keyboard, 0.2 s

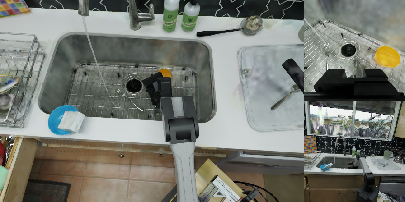R 6 946 445, -40 68 61, 85 2 53, 11. Camera 996, 0 91 41, 100 0 0

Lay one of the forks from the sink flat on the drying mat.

> a1 r19 w4 i1 x11
